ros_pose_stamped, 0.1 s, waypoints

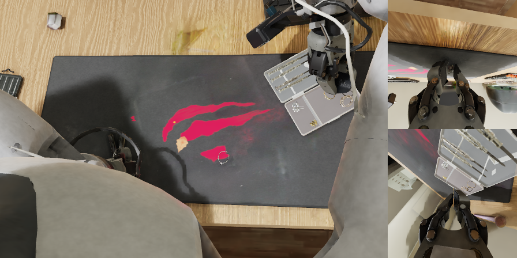R 381 -258 54, -48 -5 -87, 75 -53 -39, 1. L 264 89 17, 42 5 -91, -12 99 0, 11. Camera 5 -201 849, 36 18 -92, 7 -98 -17
right_pose: {position: {x: 0.3809, y: -0.2582, z: 0.0536}, orientation: {x: -0.844, y: -0.474, z: 0.230, w: 0.101}}
right_gripper: {position: 0.0011}
left_pose: {position: {x: 0.2635, y: 0.0895, z: 0.0173}, orientation: {x: -0.058, y: 0.974, z: 0.014, w: 0.217}}
left_gripper: {position: 0.0105}

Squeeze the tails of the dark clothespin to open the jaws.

right_pose: {position: {x: 0.3811, y: -0.2594, z: 0.0544}, orientation: {x: -0.845, y: -0.473, z: 0.230, w: 0.101}}
right_gripper: {position: 0.0000}
left_pose: {position: {x: 0.2635, y: 0.0902, z: 0.0174}, orientation: {x: -0.058, y: 0.974, z: 0.014, w: 0.218}}
left_gripper: {position: 0.0058}
